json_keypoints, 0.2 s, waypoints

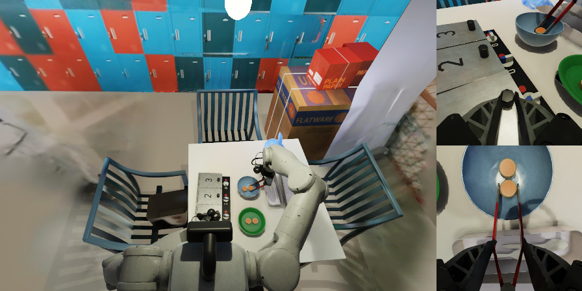R 502 -305 109, 0 -1 -100, 100 -2 0, 38. L 333 -36 76, 68 -38 -63, -45 -89 5, 17. Camera -123 -10 1219, 62 -2 -78, -1 -100 2
{"right": {"points": [501.9, -303.2, 229.4, 473.3, -304.1, 109.3, 531.1, -305.1, 109.5]}, "left": {"points": [251.3, 9.1, 151.5, 324.4, -53.1, 77.0, 341.2, -19.8, 75.1]}}

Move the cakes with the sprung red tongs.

{"right": {"points": [501.9, -301.9, 229.2, 474.4, -303.6, 109.0, 531.0, -304.6, 109.4]}, "left": {"points": [251.2, 9.0, 150.7, 320.2, -61.3, 76.6, 345.4, -11.3, 73.9]}}
